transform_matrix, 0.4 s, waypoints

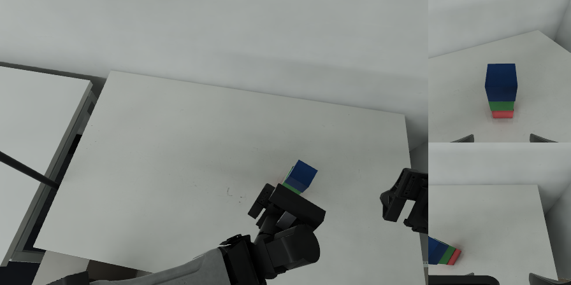R 336 -300 234, 73 0 -68, 1 -100 0, 74. L 304 -91 128, 81 -31 -49, -37 -93 -2, 74. Camera 144 34 767, 42 9 -90, 20 -98 -1
right matrix: 0.680 0.009 0.733 0.336 0.009 -1.000 0.003 -0.300 0.733 0.004 -0.680 0.234; gripper: 0.074
left matrix: 0.448 -0.369 0.814 0.304 -0.195 -0.929 -0.314 -0.091 0.873 -0.018 -0.488 0.128; gripper: 0.074

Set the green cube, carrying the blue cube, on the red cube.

done
